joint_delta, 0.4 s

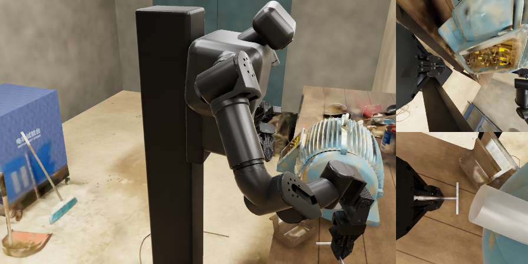R joints -38 -30 72 -96 35 38 74, 362 -79 34, -3 8 -100, 93 38 0, 8. L joints 55 12 42 -102 2 -15 -84, 48 345 103, 30 -69 -66, -79 -57 24, 0. Camera 248 -1054 861, -32 85 -42, 94 35 0

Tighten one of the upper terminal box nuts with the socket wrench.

R509464496422513535527492
